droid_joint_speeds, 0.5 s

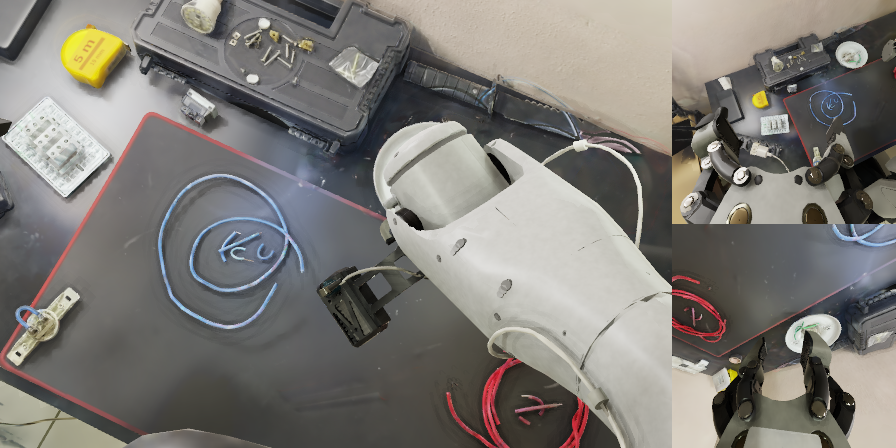R joints 37 -97 -50 -81 -47 -48 1, 426 16 128, 8 4 -100, 49 87 7, 49. L joints 101 -53 -145 -120 11 -33 -80, 355 449 288, 76 -31 -57, -38 -92 -1, 121. Camera 197 6 955, 25 12 -96, 43 -90 0

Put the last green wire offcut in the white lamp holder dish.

done
